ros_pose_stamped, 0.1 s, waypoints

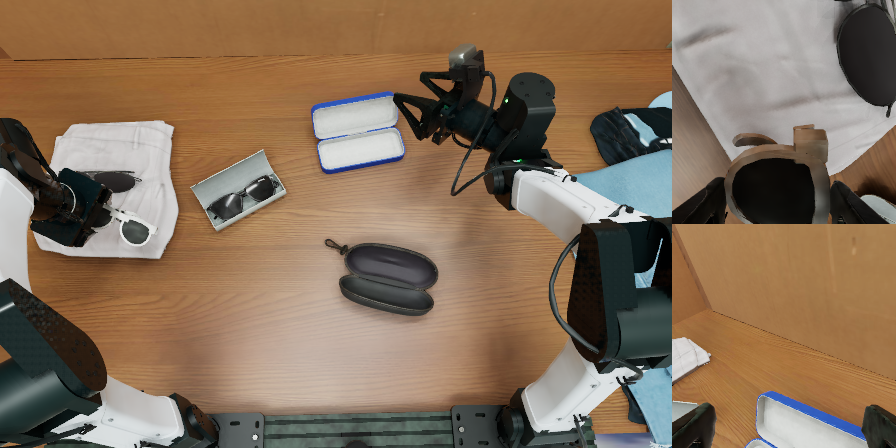R 509 -103 211, 66 74 -14, 70 -67 -23, 68. L 344 419 117, 22 1 -97, 87 -45 19, 46. Camera 60 34 801, 35 -1 -94, -3 -100 0
right_pose: {position: {x: 0.5093, y: -0.1034, z: 0.2105}, orientation: {x: -0.720, y: -0.227, z: -0.564, w: 0.336}}
right_gripper: {position: 0.0682}
left_pose: {position: {x: 0.3440, y: 0.4186, z: 0.1167}, orientation: {x: 0.844, y: 0.524, z: 0.100, w: 0.053}}
left_gripper: {position: 0.0461}

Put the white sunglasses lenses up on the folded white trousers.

right_pose: {position: {x: 0.5091, y: -0.1034, z: 0.2110}, orientation: {x: -0.718, y: -0.229, z: -0.565, w: 0.337}}
right_gripper: {position: 0.0690}
left_pose: {position: {x: 0.3603, y: 0.4821, z: 0.1109}, orientation: {x: 0.740, y: 0.659, z: 0.111, w: 0.075}}
left_gripper: {position: 0.0399}
